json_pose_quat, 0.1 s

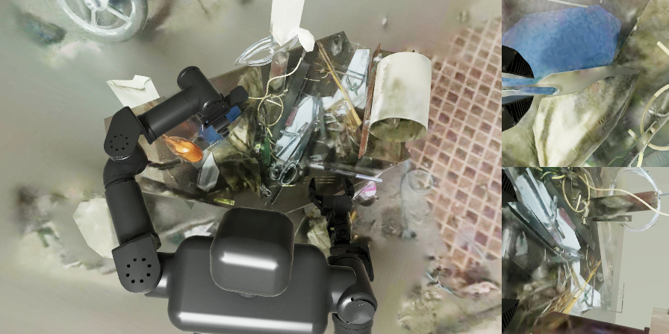R 363 -235 103, 95 13 -30, 13 -99 0, 94. L 513 142 62, 10 -6 -99, -75 -66 -4, 19. Camera 5 3 1254, 30 2 -95, 8 -100 1
{"right": {"position": [0.363, -0.235, 0.103], "rotation": [0.041, -0.804, -0.053, -0.591], "gripper": 0.094}, "left": {"position": [0.513, 0.142, 0.062], "rotation": [0.005, 0.910, -0.411, 0.057], "gripper": 0.019}}

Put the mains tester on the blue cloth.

{"left": {"position": [0.509, 0.141, 0.042], "rotation": [0.004, 0.915, -0.399, 0.057]}}
